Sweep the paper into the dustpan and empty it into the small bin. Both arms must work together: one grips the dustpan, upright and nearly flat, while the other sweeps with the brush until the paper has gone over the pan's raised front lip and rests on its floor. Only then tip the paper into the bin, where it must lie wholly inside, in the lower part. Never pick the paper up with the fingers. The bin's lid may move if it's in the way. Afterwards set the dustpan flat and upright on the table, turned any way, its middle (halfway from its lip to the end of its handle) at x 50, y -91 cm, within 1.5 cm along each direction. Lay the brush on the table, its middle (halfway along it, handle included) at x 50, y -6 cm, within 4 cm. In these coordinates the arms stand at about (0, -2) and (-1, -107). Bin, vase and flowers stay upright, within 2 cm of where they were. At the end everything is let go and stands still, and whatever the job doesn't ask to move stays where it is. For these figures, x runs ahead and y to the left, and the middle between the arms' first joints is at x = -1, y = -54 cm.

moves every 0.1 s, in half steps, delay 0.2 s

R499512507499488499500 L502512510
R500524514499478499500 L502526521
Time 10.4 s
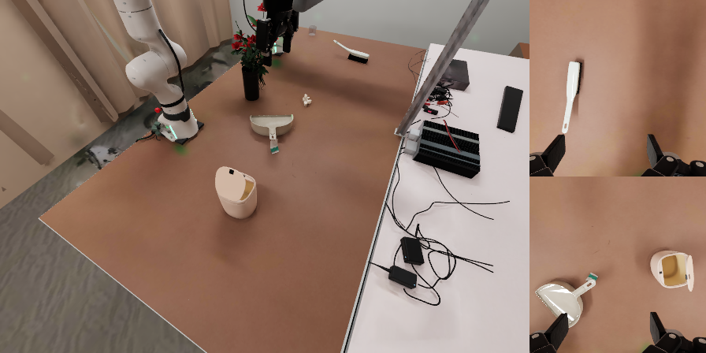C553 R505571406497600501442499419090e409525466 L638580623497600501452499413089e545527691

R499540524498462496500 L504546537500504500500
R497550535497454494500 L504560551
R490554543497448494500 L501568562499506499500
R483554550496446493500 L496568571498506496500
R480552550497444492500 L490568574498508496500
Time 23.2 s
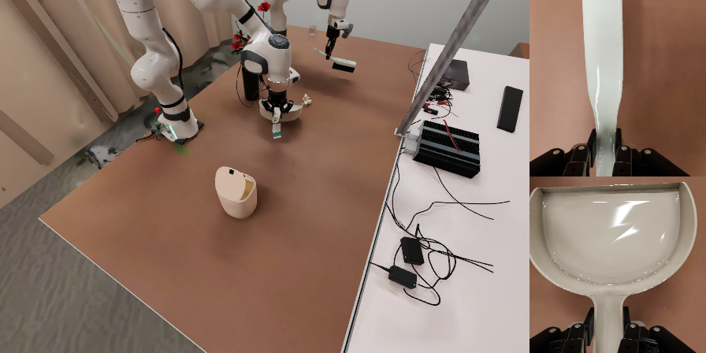C553 R510663468503598521598501480034e415526474 L594664609498600501453500412023e539526686

R515492525499518499490 L445496453499504499490
R518494525499520499490 L445500448500506497490
R522494526499522499490 L439500439500506497490
R519494524499518499490 L452502449
R520496525499518499490 L449502443
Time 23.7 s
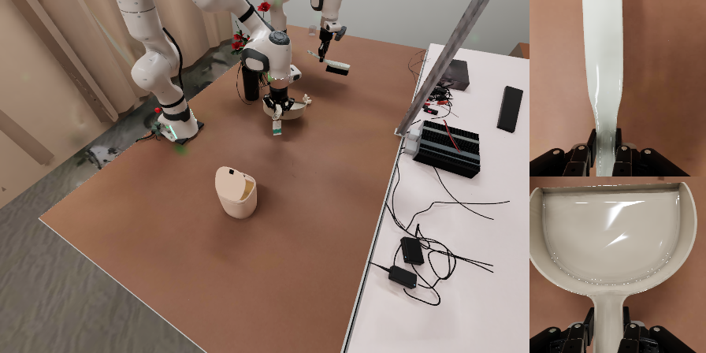C553 R512662473505598520596501471034e415526474 L582664600499600501451500413023e537527684

R523498525499520499490 L451502442500504500490
R526500528499522499490 L443502435
R522500524499518499490 L453502445500504500490
R522500524499518499490 L449502443500506500490
R523498525499520499490 L446502443
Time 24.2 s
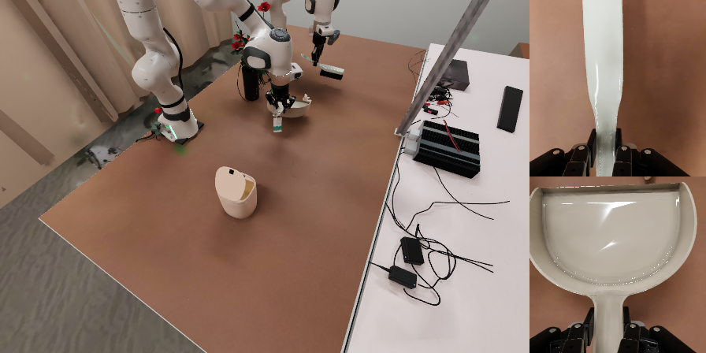C553 R514662477507598520593501463034e416526475 L571664590500600500449500414023e538528679

R525498526499522499490 L439500436
R523498522499518499490 L452500449501504501490
R522498521499518499490 L448500447
R522498518497516497490 L451500447503506500490
R522498518497516497490 L451498447
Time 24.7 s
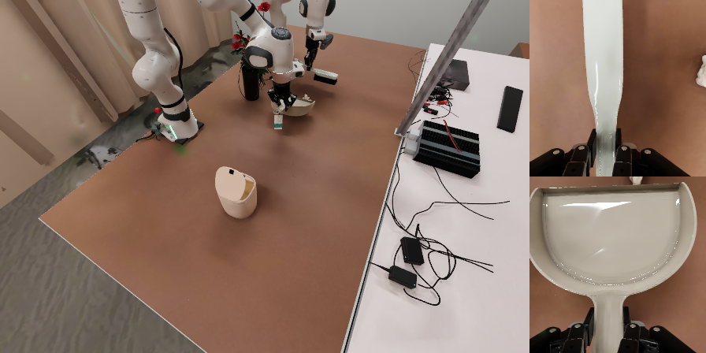C553 R517662482508598519589501455034e418527476 L561665579500600499447499415023e539530674

R520498517497516497490 L451498450
R516496512499512499490 L465498464
R513496510499512499490 L474498472
R514496508499510499490 L480496478503504500490
R514496508499510499490 L481496479
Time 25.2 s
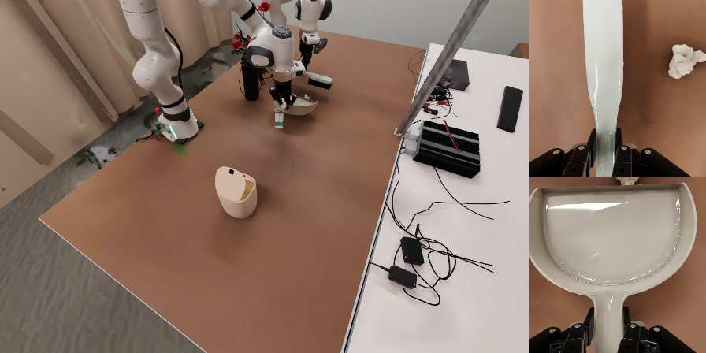C553 R519663485510598519586501450034e419527477 L552666571500600499445499416023e539533669

R514496508499510499490 L480494481
R513496507497510497490 L480494483
R513496507497508497490 L481494485
R512496508497508497490 L483494486
R510496507499508499490 L486494486
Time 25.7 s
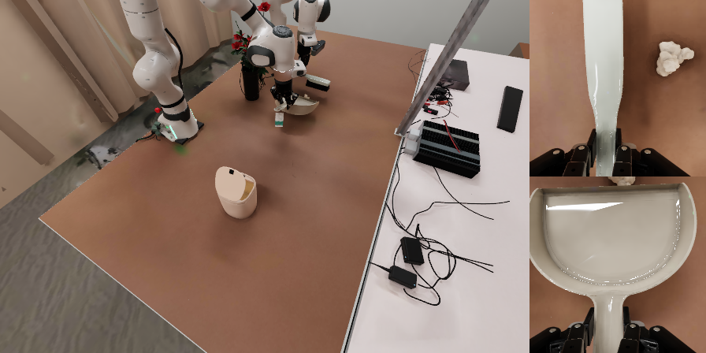C553 R520663486510598519585501447034e419527477 L549666567500600499445499417023e539534666

R510496507499508499490 L488494489
R510496504499508499490 L491494492
R510496504499506499490 L494494497
R510496504497506497490 L496494499
R509496503497506497490 L497492500
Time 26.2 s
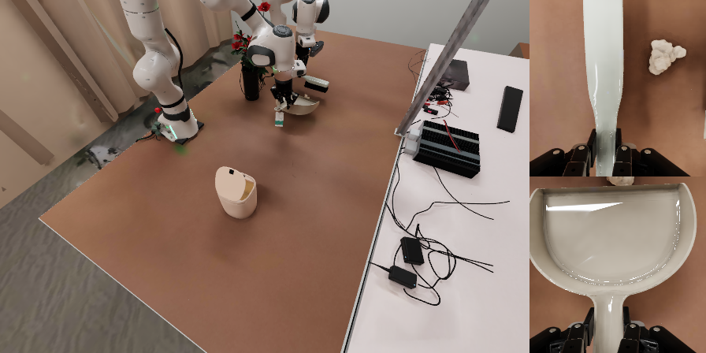C553 R520663487511598519584501446034e419528477 L547667564500600499445499417023e539535665

R509496503 L497492500
R504498501 L497492500
L499496501
hold
hold
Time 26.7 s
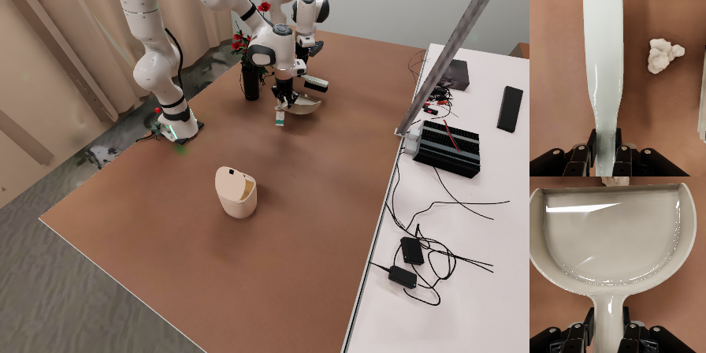C553 R521662487512598517583500444034e420528477 L546666564500600500444500417023e539535664

hold
hold
hold
hold
hold
hold
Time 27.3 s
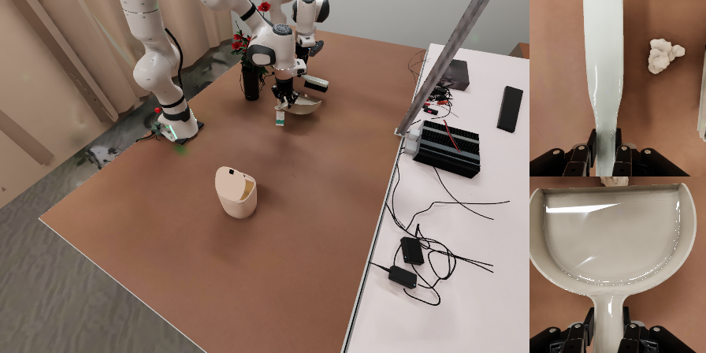C553 R521662487512598517583500444034e420528477 L546666564500600500444500417023e540535664

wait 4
R501522493 L500518497500506500490
R504544484499502501490 L501534493499512499490
R505558483 L500550489499514499490
R504566484 L500558483496514499490
R504560490 L497560480496510502490
R504552493 L497556480496506502490
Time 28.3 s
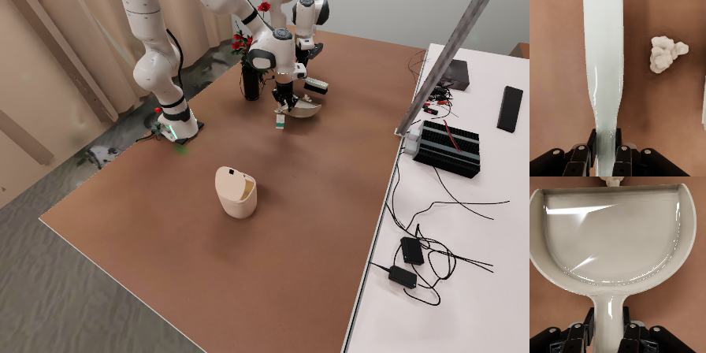C553 R522667485512598516582499443034e423529476 L546670564501600501441502419023e541537662

R504538496 L492540470
R506528497 L488526461
R507516498 L482512450
R506506500 L476504441
R506502500 L475500440
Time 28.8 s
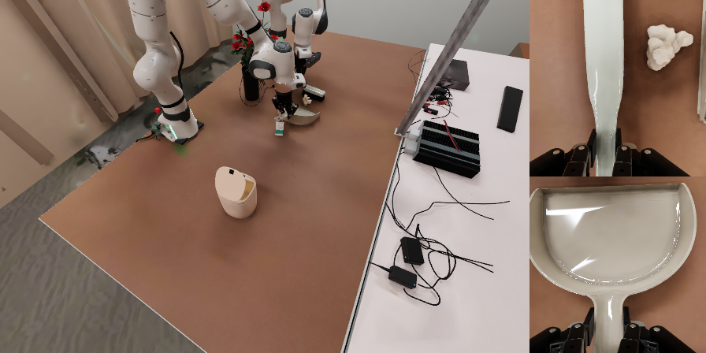C553 R521676484512598516581500441034e429532476 L545678563500600501438500421023e544541658

R506502500 L473502441
R506502500 L478502445
R506502500 L482504450
R503502500 L488504458
L491504463
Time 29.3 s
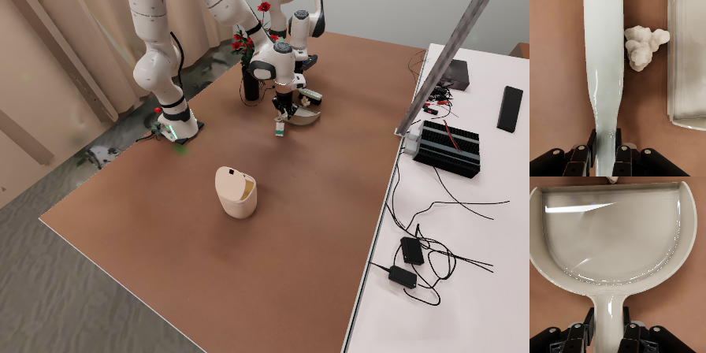C553 R522676484512598516581500442034e430532475 L539678554500600499438499422023e543544653

L497500472489500506490
R502500507 L501498479476502513490
R500500508 L502494486465502522490
R500500511 L504488496458502529490
R500500511 L506484500457504531490
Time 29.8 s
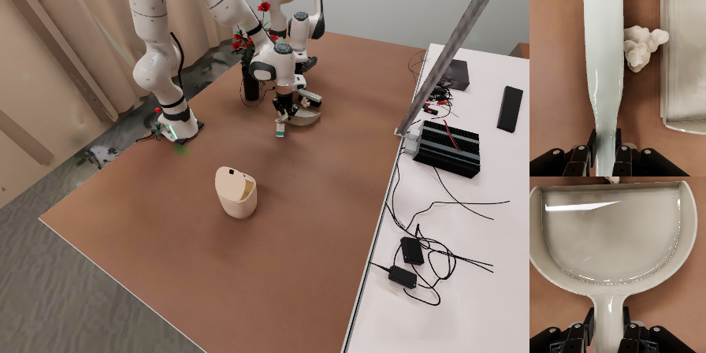C553 R522677483512598516582499443034e430533475 L538679551499600498439498421023e543546651

R500500511 L506482503457504528490
R500500511 L501476499465504519490
R499500510 L496470493473504513490
L484466482490502504490
R500498489 L474462475504502496490
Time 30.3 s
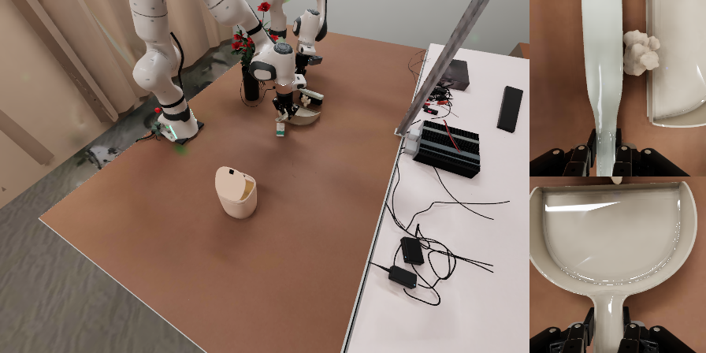C553 R522677485512598516582500443034e430533475 L540677552481595474442468425023e553544659

R500498483 L469462465514502488490
R501498484 L468456458521500481490
R500498489 L472460451521498478490
R500498494 L476466447518498481490
L482476450511498486490
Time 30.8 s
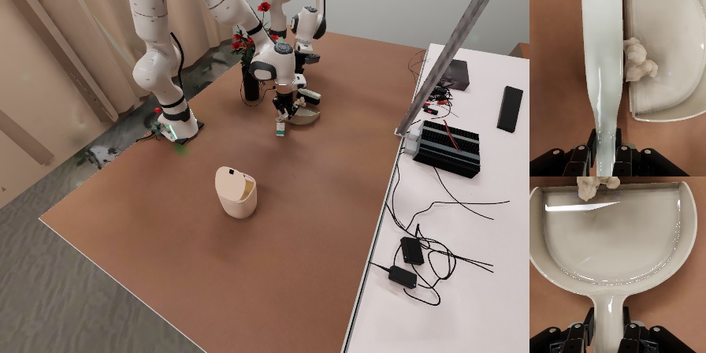C553 R522677484512598517582500443034e430533475 L535673548483596479440473425023e550543658

L488490452505498491490
L492498456
L493504461
L505490480
L514474500
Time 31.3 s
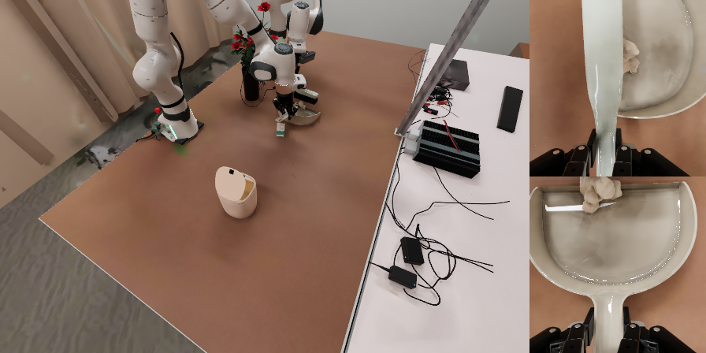C553 R523677484512598516582500443034e430533475 L529668540490598485439482423023e543544653

L517472505
L522470518
L523472528
L521474536
L517478541503502500490
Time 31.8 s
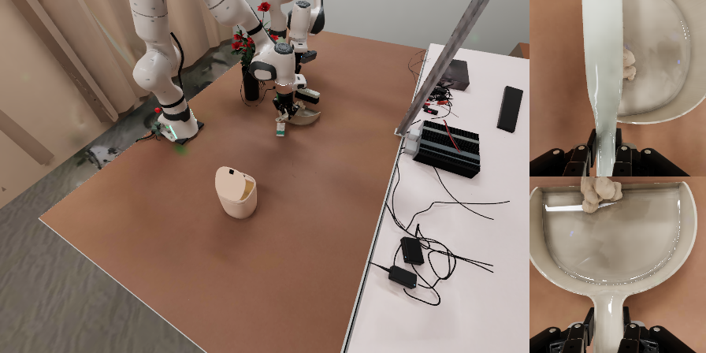C553 R523677484512598517582500443034e430533475 L531666539491598485439483423023e543544653

L512480542
L508480538
L505480535
L504480534
L504482534
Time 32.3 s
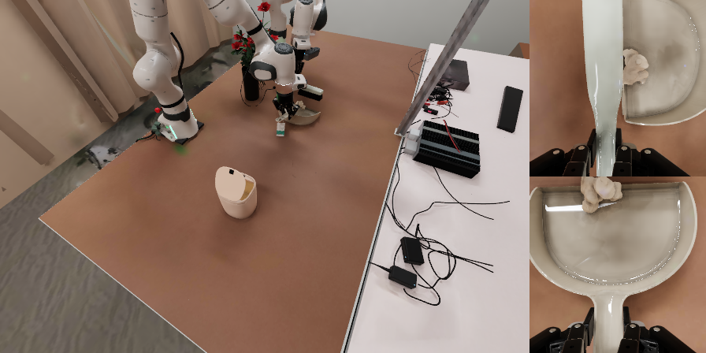C553 R523677484512598516582500443034e430533475 L536664543492599486440484422023e544542656

L502482530
L499484524
L496484521
L495486517
L493486516
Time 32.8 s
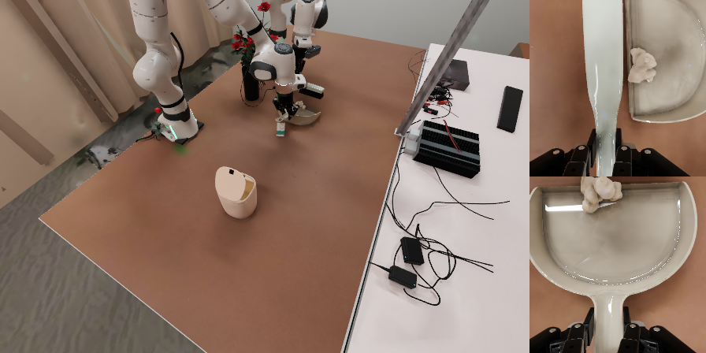C553 R523677484512598516582500443034e430533475 L537664546492599487440485422023e543540658

L495486514
L495486514
L496488513
L499490510
L500496506
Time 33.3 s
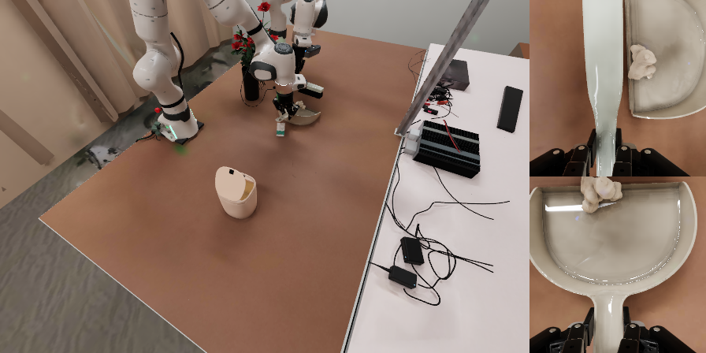C553 R523677484512598516582500443034e430533475 L536663547491599487439484422023e543539659

hold
L501504496
L501504493
L501504493
L501504493
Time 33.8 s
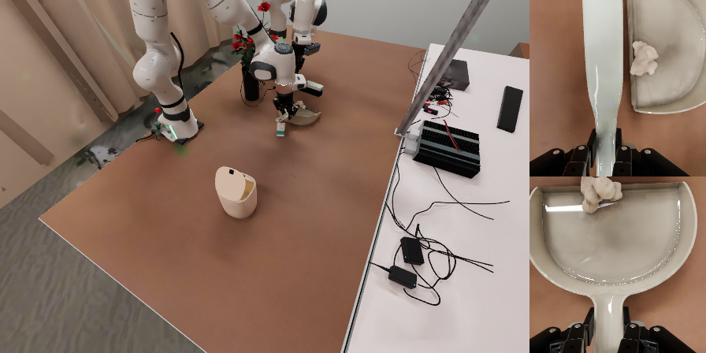C553 R523677484512598516582500443034e430533475 L536661548491599487439484423023e542538661

L500504494
L500504494
L498504496
L498504496
L498504496
L498504496
L498502496
L498502496
L498500496
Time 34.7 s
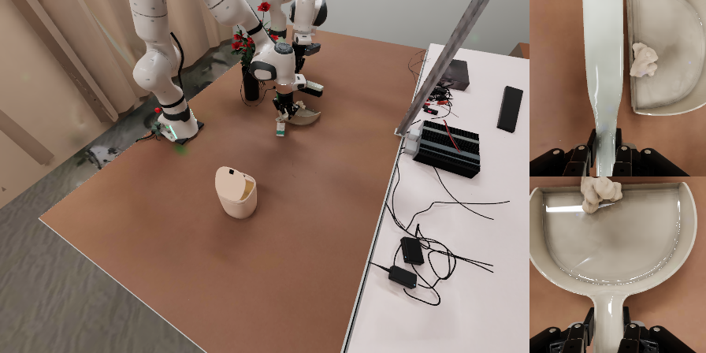C553 R523677484512598516582500443034e430533475 L537662548491599486439484423023e542538661

L500498494
L500498494
L500498494
L500498497
hold
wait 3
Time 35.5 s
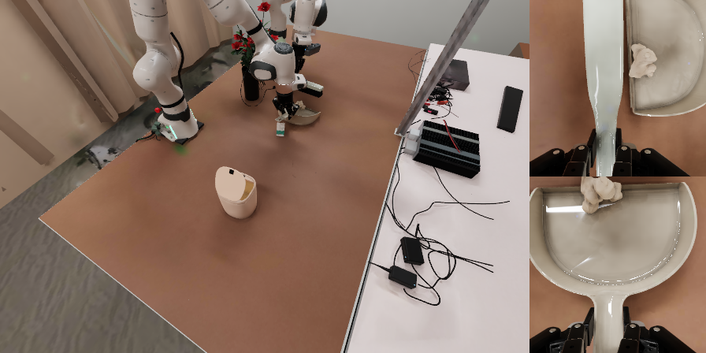C553 R522677484512598516582500443034e430533475 L536662548491599486439483423023e542539660

L486520514506494500490
L471538528507486501490
L474556527511486500490
L479568525513488495490
L490564513508492494490
L497556503504494493490
L493534482500496494490
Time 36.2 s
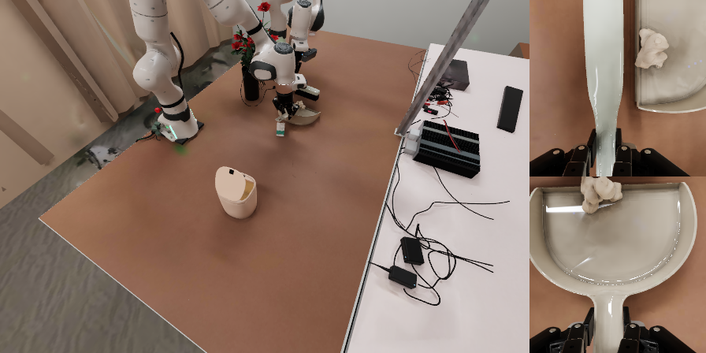C553 R522677484512598516582500443034e430533475 L532669550490599491442487420023e542541657

L489518468498496496490
L482506455497496497490
L479500450496496496490
L476500450493496499490
L476502452492496500490
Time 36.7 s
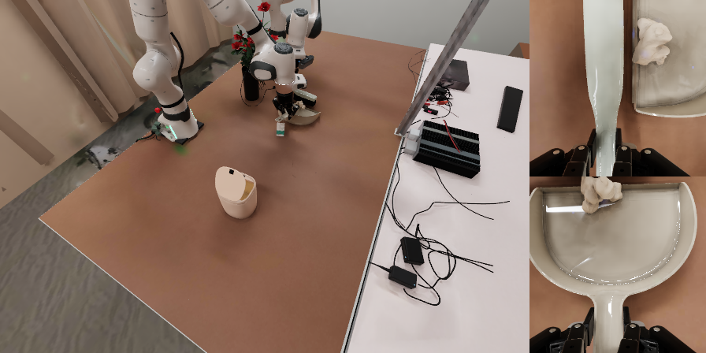C553 R522677484512598516582500443034e430533475 L529675547490599492442487419023e542545652

L479502455489496503490
L479504458486496506490
L482502464486496506490
L481500471487496507490
L484494479490496507490
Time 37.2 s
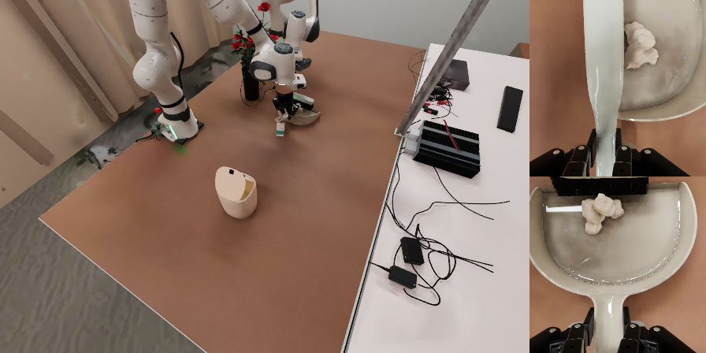C553 R522677484512598516582500443034e430533475 L525675539488598486443481420023e541548648

L485490483489496509490
L494472500494496506490
L503454514499496504490
L519438532
L537422549
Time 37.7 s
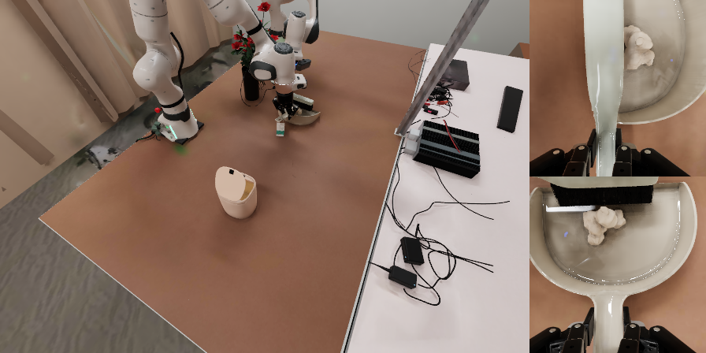C553 R522677484512598516582500443034e430533475 L523674535486597481444476421023e542549648

L540426557
R499482499 L554438571
R499466499500502500490 L563454582504502496490
R497448497501504501490 L571464587504502496490
R497452497 L553476575
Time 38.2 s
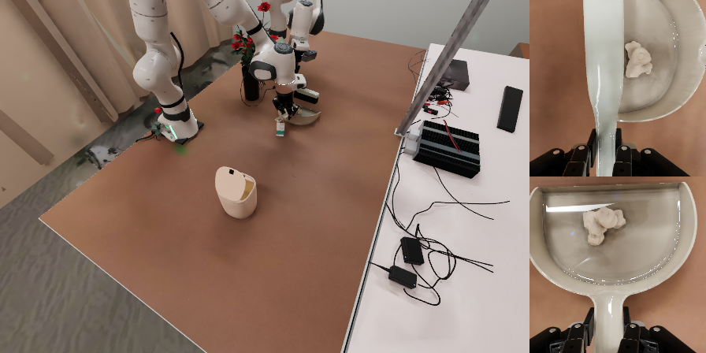C553 R522676484512598516582500443034e429532475 L530664538485597480445475420023e544543655

R494438489500512500490 L557484574
R492430479500520500490 L558490572
R488422472500526500490 L570492575506500497490
R487436473500520500490 L557492565
R485444472500522500490 L560494565
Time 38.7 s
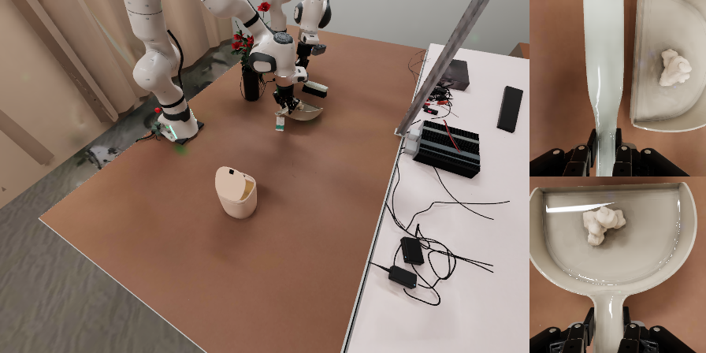C553 R522667484513598516578500437034e423529476 L543662546485597481444476421023e546539661

R484454471500526500490 L561498564
R484456468500530500490 L570502569504502496490
R487466473500524500490 L555502564
R488470472500524500490 L558504564
R488472472499528501490 L562506565
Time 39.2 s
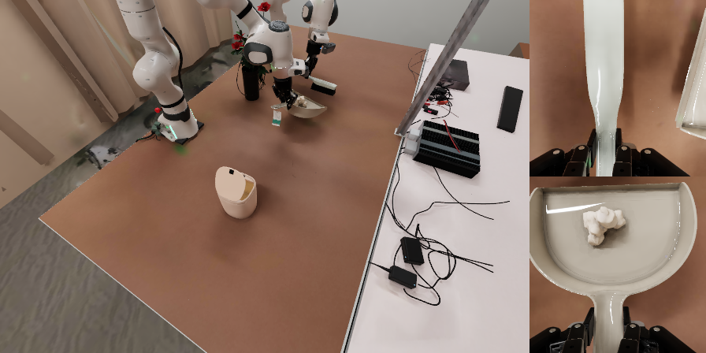C553 R521658480515598514567500426034e415526477 L555663552486597482444477420023e549538665

R487470468499532501490 L572508566504500496490
R489476473500524500490 L559504559
R489476473500524500490 L561504561
R489476471500526500490 L561506564506500497490
R488476466500530500490 L568510568506500497490
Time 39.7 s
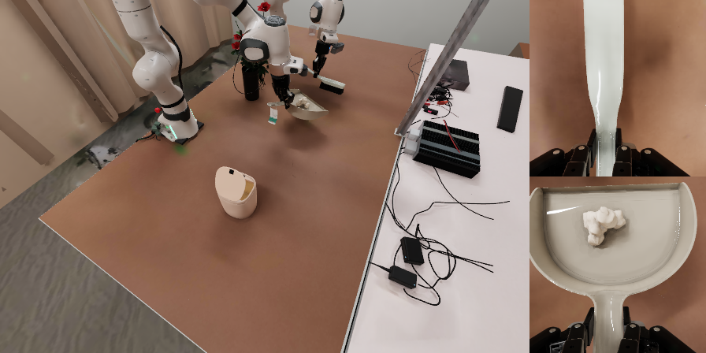C553 R519653475517598510552500414034e410524477 L569666559487598483443479420023e552538667

R491478472500524500490 L551506560
R489478471500524500490 L554508562
R489478471500528500490 L554508565506500497490
R488476469500532500490 L561510572506502497490
R491478475500524500490 L548506563
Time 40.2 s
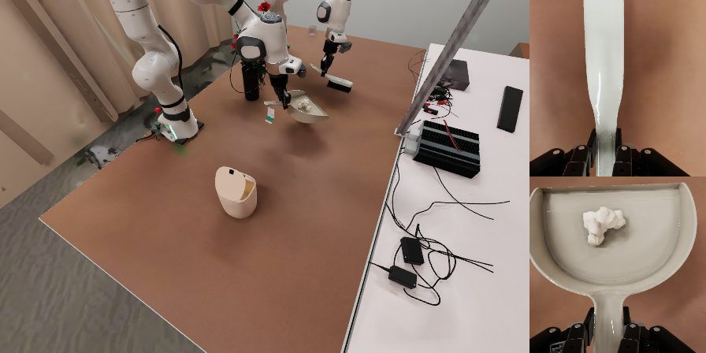C553 R517651471519598507536500407034e406524477 L582668567488598485443481420023e555538670

R489478473500524500490 L547504570
R489476471500528500490 L547504575506500497490
R488476466500532500490 L552504585506500497490
R491478472500524500490 L537500574506500497490
R491478472499524501490 L532492586507500496490
